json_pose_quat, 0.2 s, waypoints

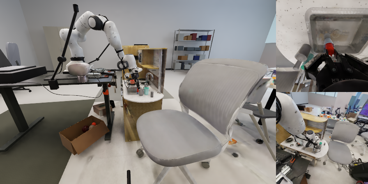R 615 -186 103, 25 1 -97, -5 100 -1, 29. Camera 503 -1257 468, 9 93 -35, 100 -10 0
{"arm": {"position": [0.615, -0.186, 0.103], "rotation": [0.124, -0.026, 0.992, -0.001], "gripper": 0.029}}

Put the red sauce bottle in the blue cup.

{"arm": {"position": [0.615, -0.186, 0.102], "rotation": [0.126, -0.017, 0.992, 0.003], "gripper": 0.000}}
